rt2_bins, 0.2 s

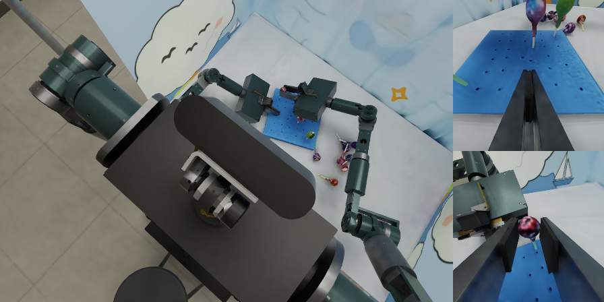R 464 101 96, -16 89 -42, 98 10 -18, 23. L 405 86 31, 33 -78 -53, -92 -39 0, 0. Camera -12 -26 1006, 18 16 -97, 65 -76 0

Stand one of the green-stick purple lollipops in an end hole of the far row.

0 128 128 126 128 128 128 198 128 128 128 128 128 128 255
